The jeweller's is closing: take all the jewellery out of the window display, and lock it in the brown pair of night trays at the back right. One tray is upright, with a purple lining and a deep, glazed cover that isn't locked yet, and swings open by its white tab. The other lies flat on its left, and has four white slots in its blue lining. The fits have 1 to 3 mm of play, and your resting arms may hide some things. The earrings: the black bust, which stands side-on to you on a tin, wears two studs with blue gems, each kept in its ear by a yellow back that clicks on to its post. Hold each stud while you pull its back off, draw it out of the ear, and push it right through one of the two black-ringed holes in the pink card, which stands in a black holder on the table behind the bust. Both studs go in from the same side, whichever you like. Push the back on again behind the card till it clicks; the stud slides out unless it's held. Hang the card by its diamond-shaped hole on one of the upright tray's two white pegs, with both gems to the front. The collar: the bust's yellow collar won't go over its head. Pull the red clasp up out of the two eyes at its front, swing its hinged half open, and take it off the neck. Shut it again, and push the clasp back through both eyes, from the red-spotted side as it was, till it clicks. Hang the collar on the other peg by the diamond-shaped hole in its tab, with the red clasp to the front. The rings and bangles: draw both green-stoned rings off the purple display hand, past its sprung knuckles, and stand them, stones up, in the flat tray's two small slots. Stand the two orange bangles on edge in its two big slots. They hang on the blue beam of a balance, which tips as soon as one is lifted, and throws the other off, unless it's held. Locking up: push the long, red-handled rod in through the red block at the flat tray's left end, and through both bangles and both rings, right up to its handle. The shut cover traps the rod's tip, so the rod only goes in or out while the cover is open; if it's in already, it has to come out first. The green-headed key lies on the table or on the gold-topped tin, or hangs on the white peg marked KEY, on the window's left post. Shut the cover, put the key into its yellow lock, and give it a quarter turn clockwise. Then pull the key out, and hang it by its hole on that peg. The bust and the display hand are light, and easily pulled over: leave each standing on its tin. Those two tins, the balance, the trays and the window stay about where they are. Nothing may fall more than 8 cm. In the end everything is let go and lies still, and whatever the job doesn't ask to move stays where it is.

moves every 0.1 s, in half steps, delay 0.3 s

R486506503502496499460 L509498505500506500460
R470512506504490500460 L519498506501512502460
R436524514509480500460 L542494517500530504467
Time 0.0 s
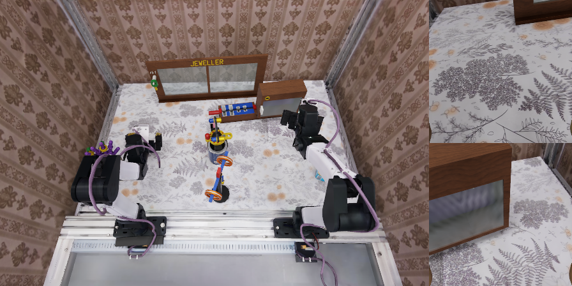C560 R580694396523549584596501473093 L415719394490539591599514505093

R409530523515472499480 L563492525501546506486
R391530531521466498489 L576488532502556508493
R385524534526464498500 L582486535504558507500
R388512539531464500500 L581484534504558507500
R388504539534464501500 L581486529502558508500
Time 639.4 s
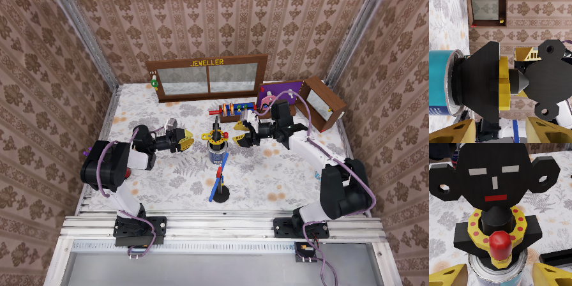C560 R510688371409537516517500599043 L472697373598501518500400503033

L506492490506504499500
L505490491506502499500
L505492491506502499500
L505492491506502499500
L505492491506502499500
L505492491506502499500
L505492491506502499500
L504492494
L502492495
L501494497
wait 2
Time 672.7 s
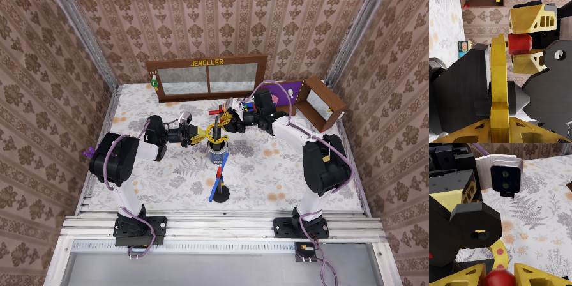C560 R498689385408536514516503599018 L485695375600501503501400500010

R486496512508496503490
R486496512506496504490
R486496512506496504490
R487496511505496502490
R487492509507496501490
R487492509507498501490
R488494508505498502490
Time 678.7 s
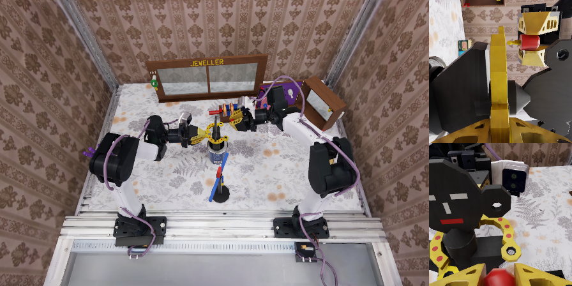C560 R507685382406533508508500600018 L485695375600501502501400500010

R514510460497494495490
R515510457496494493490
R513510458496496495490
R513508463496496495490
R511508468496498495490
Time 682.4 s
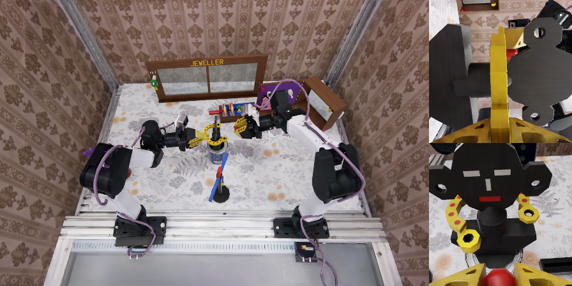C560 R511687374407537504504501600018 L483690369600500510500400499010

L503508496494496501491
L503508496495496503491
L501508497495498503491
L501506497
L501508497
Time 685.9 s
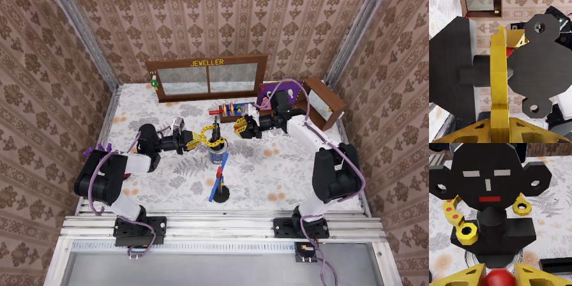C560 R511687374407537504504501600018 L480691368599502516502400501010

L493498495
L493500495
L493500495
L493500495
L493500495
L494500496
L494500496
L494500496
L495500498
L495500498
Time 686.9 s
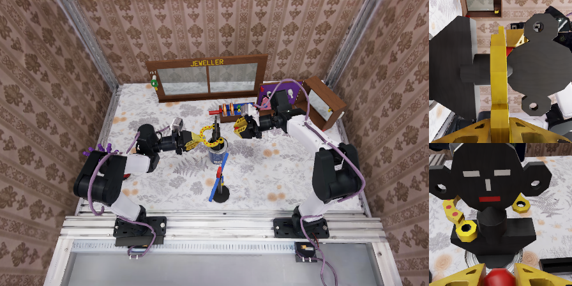C560 R511687374407537504504501600018 L479691367599502515502400501010

L496500497
L496500497
L496500497
L495500498
L495500498
L496500497
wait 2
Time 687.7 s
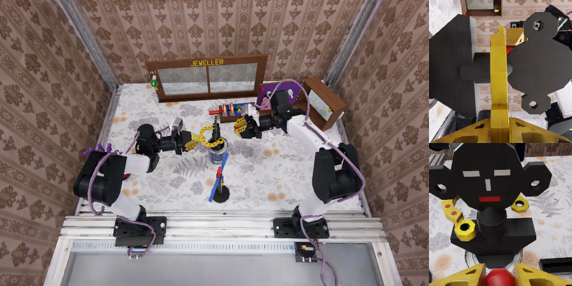C560 R511687374407537504504501600018 L479691367599502515502400501010

L496500497
L495500498
L491500495
L488498495
L488498493
L488498493
L488500493
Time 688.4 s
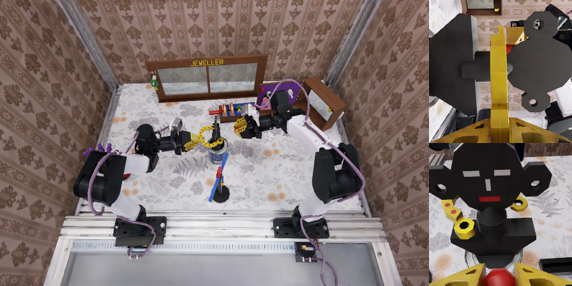C560 R511687374407537504504501600018 L478691367599502514501400502010

L488502493
L488502495
L491502495
L494500496
L496500497
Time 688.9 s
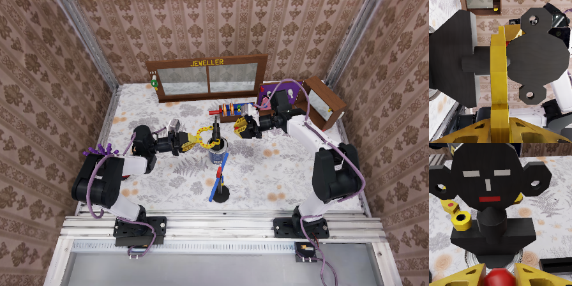C560 R511687374407537504504501600018 L476690366599501515501400501010

hold
hold
hold
hold
hold
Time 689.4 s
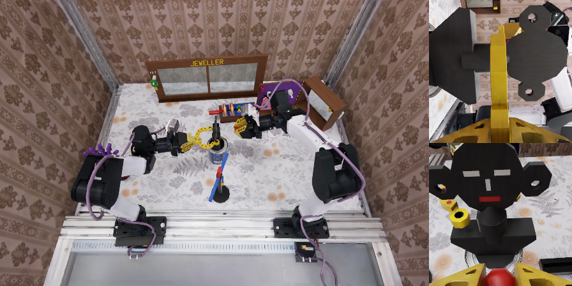C560 R511687374407537504504501600018 L475690365599501514501400501010

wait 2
L496502497
L493500495
L484502490500498500491
L477500485502496499491
L473498482502494499491
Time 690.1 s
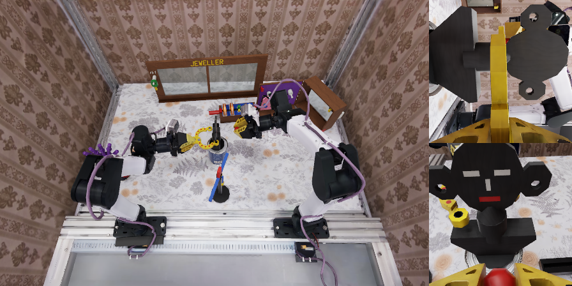C560 R511687374407537504504501600018 L475691365599502514501400502010

L472496480
L479488479502494499491
L484486481502492499491
L489488481497492499491
L489494487496492500491
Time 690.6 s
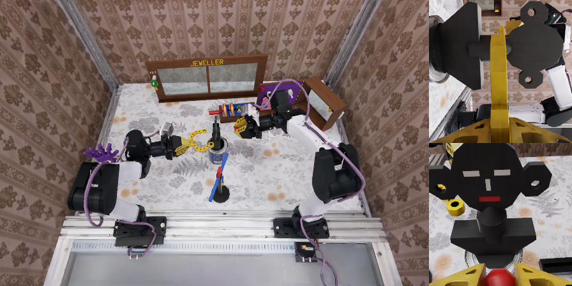C560 R511687374407537504504501600018 L470691362598501518501400501010

L490498494493490499491
L491498495491490500491
L490496494493488499491
L491498500493488499491
L495504507491490500491
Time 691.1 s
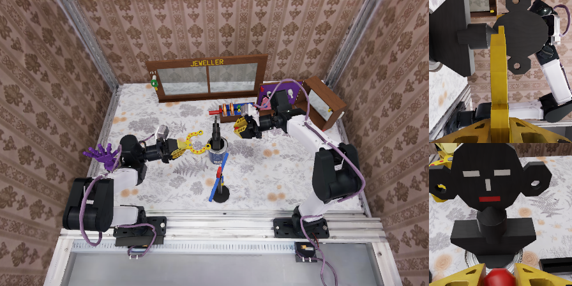C560 R511687374407537504504501600018 L467687358598501520501400498010

L497508513489490501491
L496508515491490500491
L498504514495492498491
L498502514496492500491
L498502514496492500491
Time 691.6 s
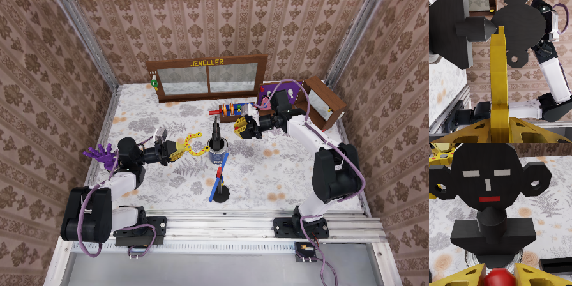C560 R511687374407537504504501600018 L467687355598501522501400499010

L498502514497492499491
L498502514497492499491
L498500514497492499491
L498500514497492499491
L498500514497492499491
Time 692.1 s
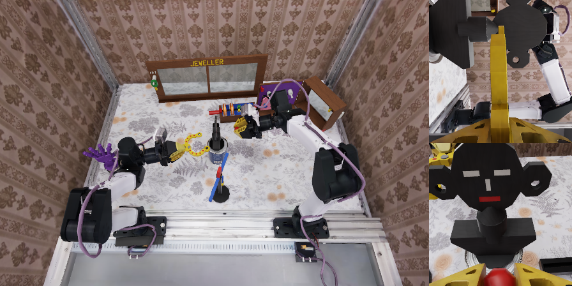C560 R511687374407537504504501600018 L467687355598501522501400501010

L498500514497492499491
L498500514497492499491
L497500513497494499491
L498500510
L501500506
L500500504
L500500504
hold
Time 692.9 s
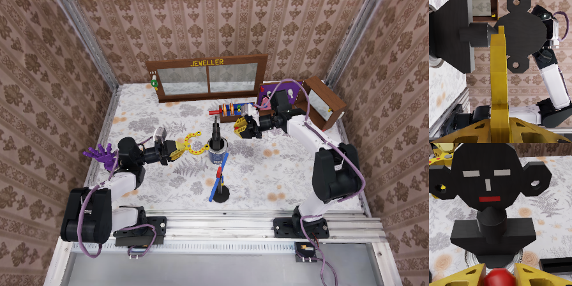C560 R511687374407537504504501600018 L466687357597501525501400502010

hold
hold
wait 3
L501496502
L501496502
hold
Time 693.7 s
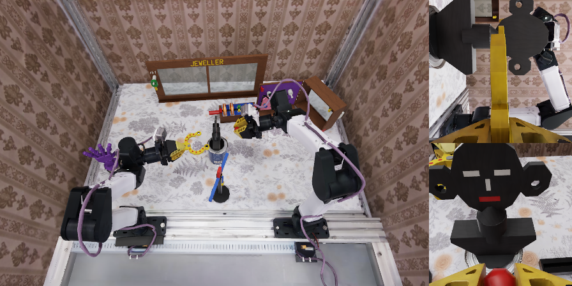C560 R511687374407537504504501600018 L466688357597502525501400503010

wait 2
R506484499500502500490 L502486486
R513468498 L505476473
R511430495501508502490 L508454443
R506394490503512501490 L507442423
R475368486505518502490 L520436441489502501491
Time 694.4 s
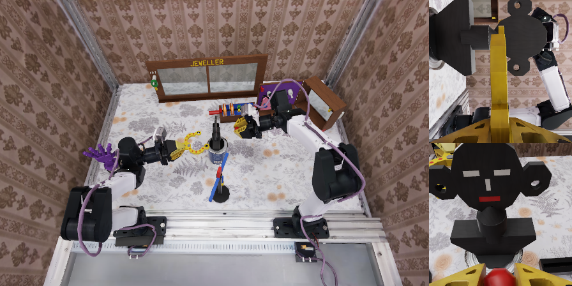C560 R511687374407538504505501600018 L466686357597501526501400501010

R448358481505522502490 L530438474480500501491
R428378480501524502490 L528460515475498503491
R422398491501524502490 L518482531477494503491
R433414504502528504490 L512502534481494503491
R433420508504528505490 L509508522486496503491
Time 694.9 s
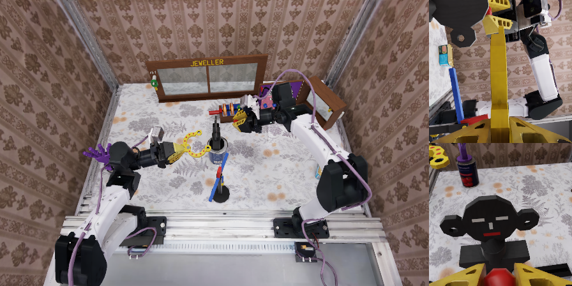C560 R508672373408538511512500599018 L469669346597497524499400491010

R428420507507528505490 L506498508492498502491
R428420508510526506490 L504488498
R430434512511524508490 L505486496
R438454519508522507490 L505488493
R444470521507520505490 L505488493
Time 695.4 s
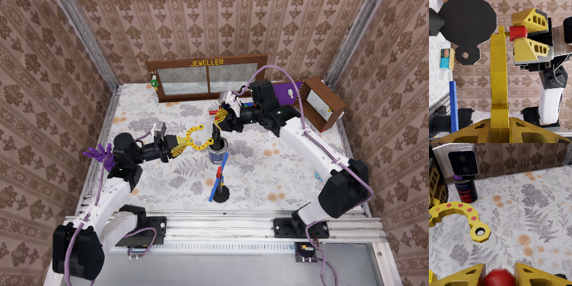C560 R490662369411541519522503598018 L471670352596501528501400501010

R451470522508518507490 L505488493
R460460518512514510490 L505488491
R468452516512512512490 L505488491
R470452512512508510490 L505486491
R469454509510506511490 L505486491
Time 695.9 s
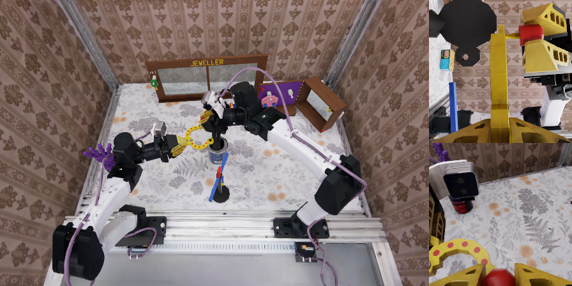C560 R481663369413543524528503596018 L471670352596501528501400502010

R470456508510506511490 L505486491
R472458507510506511490 L505486491
R473458509510506511490 L505486491
R476458510512506510490 L503486492
R480456510512506510490 L502490495
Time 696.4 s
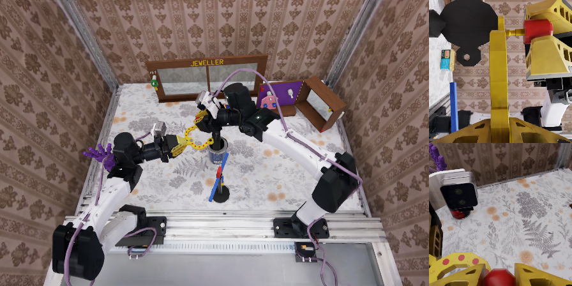C560 R476663369413542526530503595018 L471671352596502528501400503010

R484454508512506510490 L503494496
R487452509510504511490 L503496496
R488452508511504513490 L501496497
R488452508511504513490 L501496497
R488454508510504511490 L501498497
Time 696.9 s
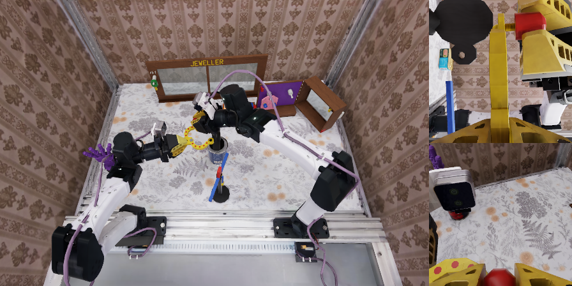C560 R475663369414543528532503595018 L471669352596501527501400502010

R488454508512502510490 L501498497
R488454508512502510490 L501498497
R487454506512502510490 L501498497
R489454505512502510490 L501498497
R489454505512502510490 L501498497
R489454505512502510490 L501498497
R489454505512502510490 L501498497
R489454505512502510490 L501498497
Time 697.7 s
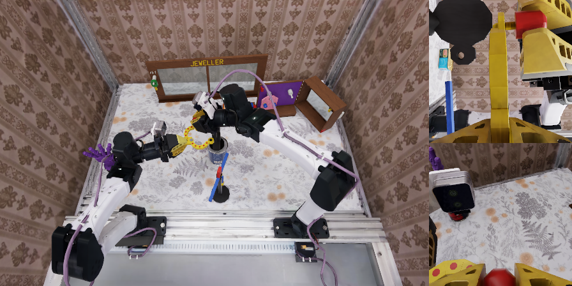C560 R474663370414543528532503595018 L471669352596501527501400502010

R489458505510502511490 L500500496
R494470505508502507490 L500500496
R497486504504502505490
R501494502
R501496502
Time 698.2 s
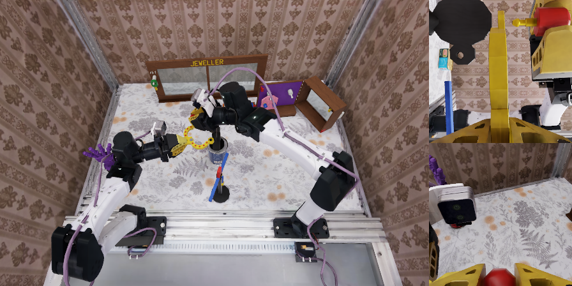C560 R473659370413539529532500595018 L471669352596501527501400502010

hold
hold
hold
hold
hold
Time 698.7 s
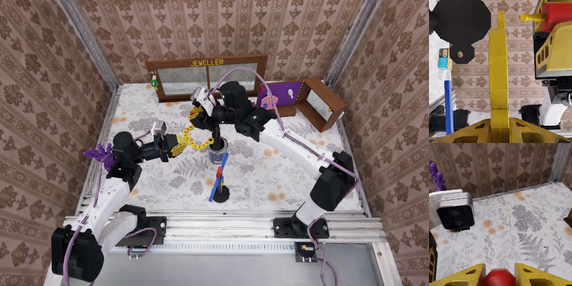C560 R473657371412537530532499595018 L471669352596501527501400502010

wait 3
R496502497
R491504495
R479504494
R468504494
R462508496
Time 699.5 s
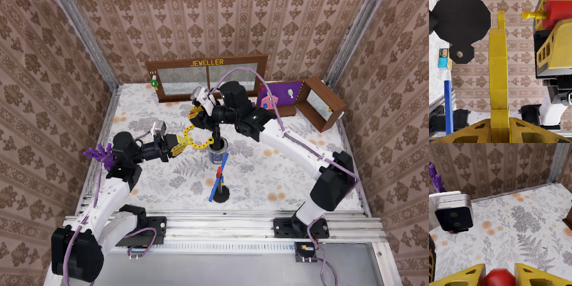C560 R472657371412537531533499594018 L471669352596501527501400502010

R461510502
R475512508
R485510510
R500512513501504502490
R507522514
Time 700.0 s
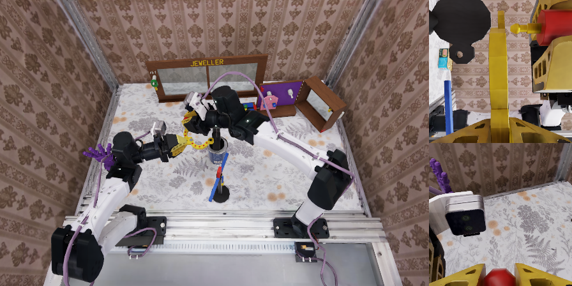C560 R466660368412538529532500595018 L471669352596501527501400502010

R523526511
R535520507
R545506505
R551490499
R553484490
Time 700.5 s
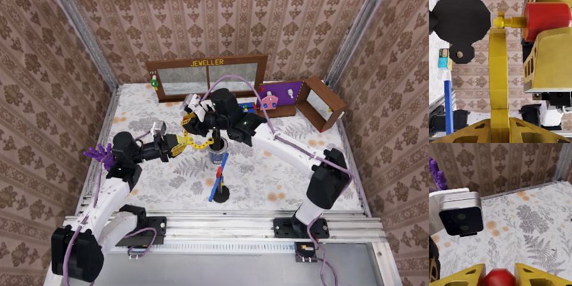C560 R467663369413538530533500594018 L471669352596501527501400502010

R549484482504496503490
R546488475504494503490
R545490473504492503490
R542492468503492501490
R539490465503492501490
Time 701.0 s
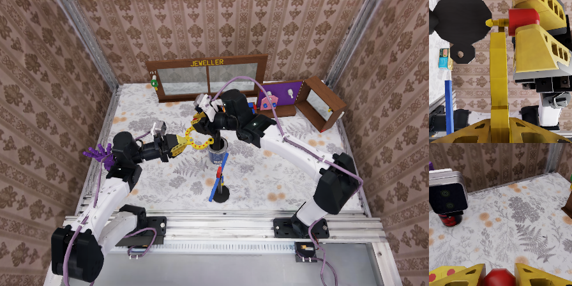C560 R476664370414539534537501593018 L471669352596501527501400502010

R533492459503492501490
R530496456502492499490
R524500463500492500490
R519500466500492500490
R515500466499492498490
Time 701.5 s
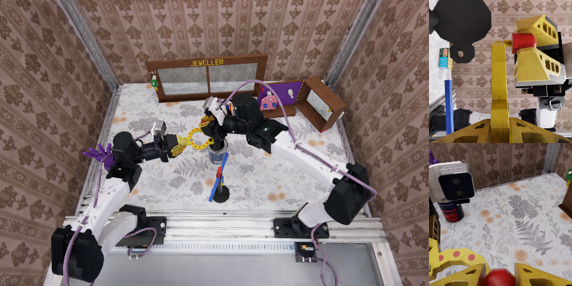C560 R482663365414537535537500593018 L471669351596501527501400502010

R513500467499490498490
R513502467499492498490
R514504464499492498490
R512506465498492496490
R509504469498492496490
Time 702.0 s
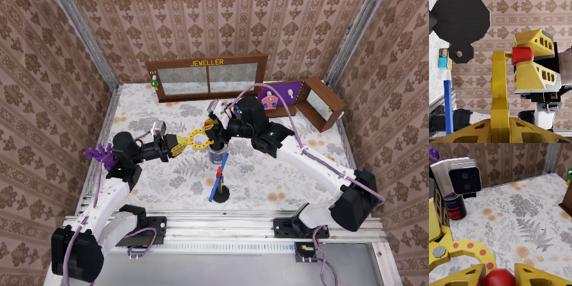C560 R485662363414536535537500593018 L471668351596501527501400501010

R508506471498492496490
R507510474496494497490
R506512477496494495490
R506510479496494495490
R505510482498494496490
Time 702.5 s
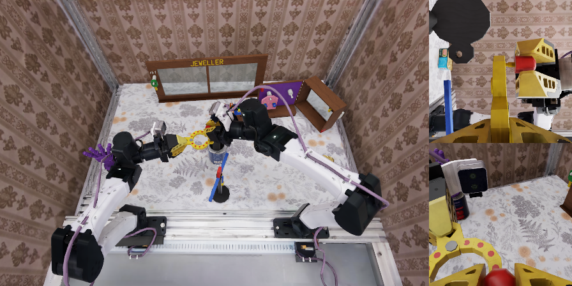C560 R486661360413535534536499593018 L471668351596501527501400501010

R505510482498494496490
R505510482497494495490
R505508482498494496490
R505506482496494497490
R505508482498494496490
R505508482498494496490
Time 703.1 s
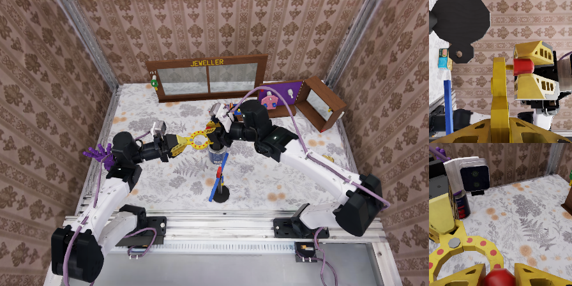C560 R486662359413535534536499593018 L471668351596501527501400501010

R505508482498494496490
R505508482498494496490
R505508482496494497490
R505506484496494497490
R503506487498496496490
R501506488498496496490
R502506490
R502504490
R503504492
R503504492
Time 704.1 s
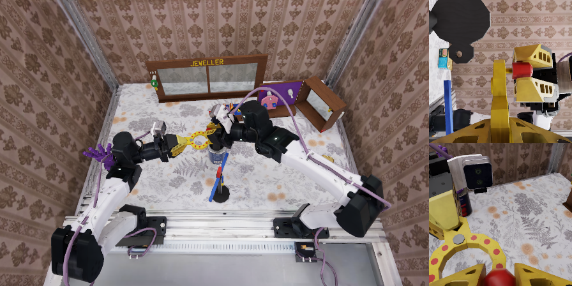C560 R486662358413536533536499593018 L471668351596501527501400501010

R503504492
R503504492
R503504492
R502504495
R500504496
R500504496
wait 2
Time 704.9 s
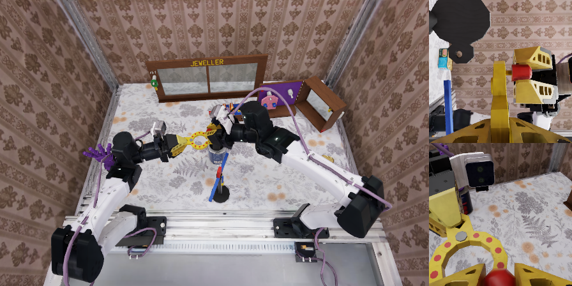C560 R487662358413537533535499594018 L471668351596501527501400501010

R501502497496496502490
R504504498496494500490
R505504496494492501490
R505504493494490501490
R504504494494492501490
R503504496494494501490
R503504496496496500490
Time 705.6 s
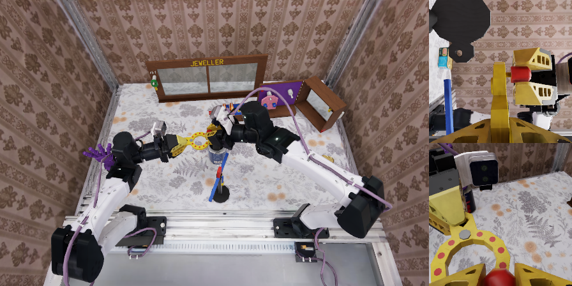C560 R487662357412537531533500594018 L471669351596501527501400502010

R504504498
R502504499
R502504499
R502504499
R502504499
R502504499
R502504499
hold
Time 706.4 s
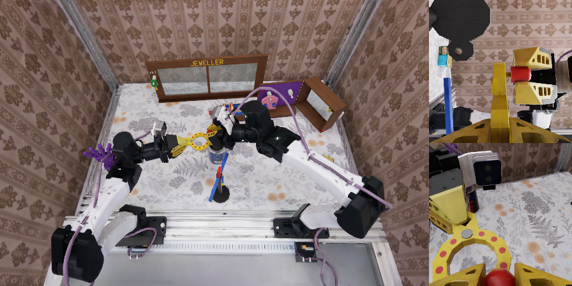C560 R487662356412537529531501595018 L471669351597501526501400502010

hold
hold
R500500500
hold
hold
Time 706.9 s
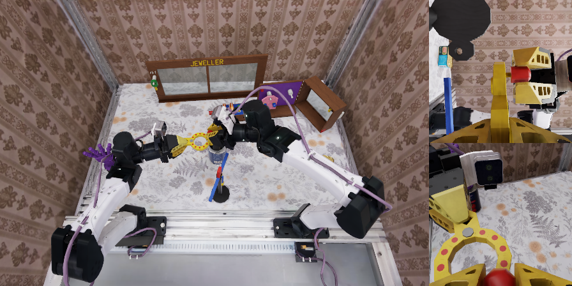C560 R487663356411537527530502595018 L471669351597501526501400502010

hold
R499500503
R500500504
R499496512500502500490
R499492516502506499490
R498482514503514501490
R495470512505524502490
R497466508505526502490
R497462499506526504490
R501460497508518507490
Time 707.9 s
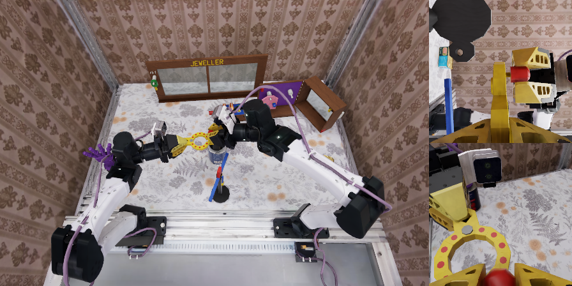C560 R488663357412538529533502595018 L471669351596501527501400502010

R500462491506514508490
R499464485507508510490
R499468480504506509490
R499470480504504509490
R497472479505502511490
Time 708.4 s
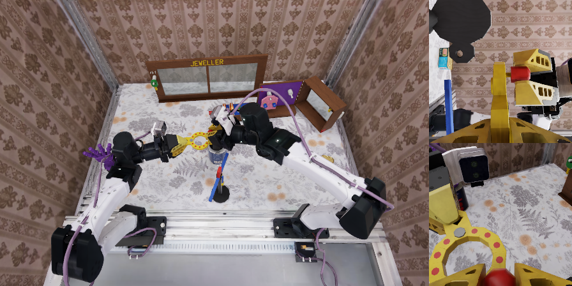C560 R488662357417540537541500591018 L471669351596501527501400501010

R496476478504500509490
R495480480503500510490 L499502503
R494480483503500510490 L498502505
R494480483503500510490 L498502505
R495480485503500510490 L498502505
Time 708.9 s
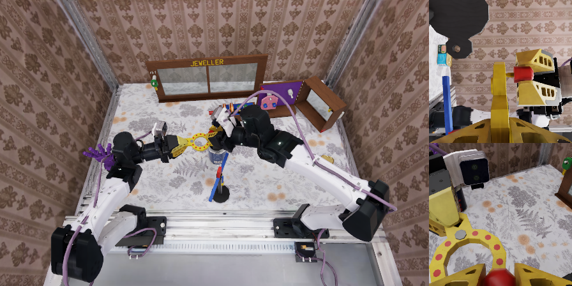C560 R488661355417540540543499590018 L472668350597501525501400501010

R493480486503498510490 L499502507
R493480486503498510490 L497502508
R493480486503498510490 L497502508
R493480486503498510490 L497502508
R493480486503498510490 L497502508
R493480486503498510490 L497502508
R494480487504498507490 L497502508
R493480490504498507490 L497502508
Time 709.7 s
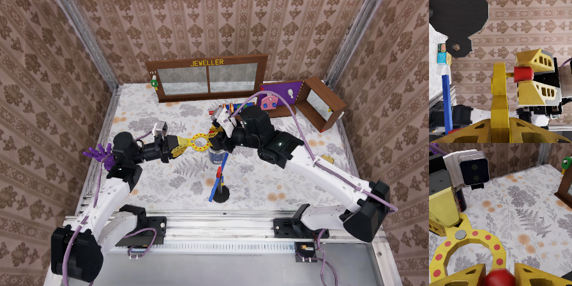C560 R489661355417540540544500590018 L472668350597501524501400501010

R491482491504496507490 L498502510
R491482491504496507490 L496502511
R491482491504496507490 L496502511
R491482491504496507490 L498502510
R491482491504496507490 L498502510
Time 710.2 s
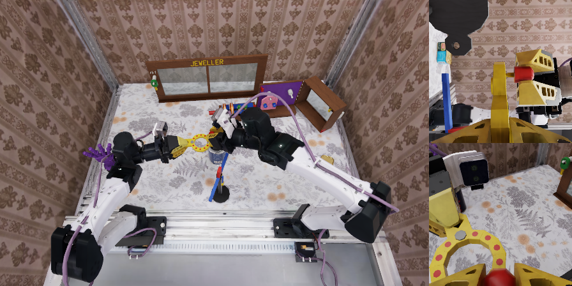C560 R489661354418539541545500589018 L472668350597501523501400501010

R491482491504496507490 L498502510
R491482491504494507490 L498502510
R491482491504494507490 L498502510
R491482491504494507490 L498502510
R491482491503494505490 L498502510
